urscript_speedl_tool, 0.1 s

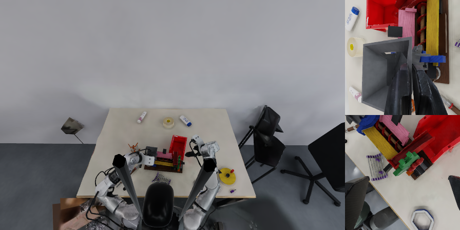R 118 798 390, -59 78 21, 68 35 64, 82. L -127 837 378, 50 75 43, -13 55 -82, 5. Camera 1061, 1 76 65, 100 -1 0

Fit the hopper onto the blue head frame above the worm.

speedl(in_tool([0.000, 0.000, 0.000, 0.00, 0.00, 0.00]), a=5) # right
rq_move(1) # right
speedl(in_tool([0.002, -0.010, -0.010, 0.06, 0.04, 0.00]), a=5) # left
rq_move(204) # left
